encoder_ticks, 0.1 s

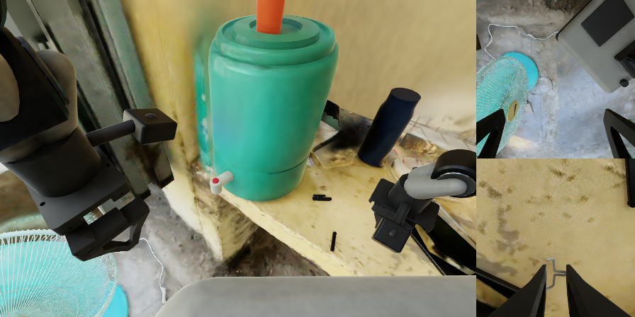R joints -78 83 -98 -123 -27 -12 -55, 313 -246 51, -1 0 -100, 65 76 0, 17. L joints -134 88 -104 -139 83 82 -23, 217 215 250, 8 -1 -100, -70 -72 -5, 89. Torso joints 320. Base. Camera 64 59 500, 71 0 -71, 0 -100 0
1163,2989,937,653,1741,1911,1422,17,523,3045,865,466,2987,2976,1783,89,320,0,0,2048

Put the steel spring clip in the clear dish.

1164,2989,943,652,1746,1911,1418,0,523,3045,865,466,2987,2976,1783,89,320,0,0,2048
